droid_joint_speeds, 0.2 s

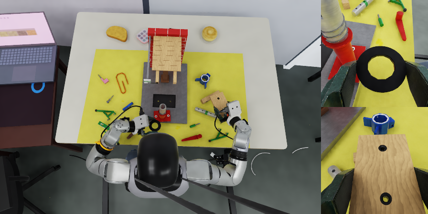R joints 2 -51 -31 -10 32 43 41, 292 -296 85, 81 31 -50, 35 -93 0, 66. L joints -18 41 -10 -45 -23 53 -54, 196 17 91, 14 -87 -48, -99 -17 2, 54. Camera -5 0 1024, 30 -1 -96, 0 -100 1

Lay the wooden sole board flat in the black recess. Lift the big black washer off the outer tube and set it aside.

[-0.18, -0.02, 0.37, 0.00, -0.04, -0.18, 0.14, 0.68, 0.47, -0.09, -0.47, 0.19, 0.46, -0.65, 0.25, 0.84]
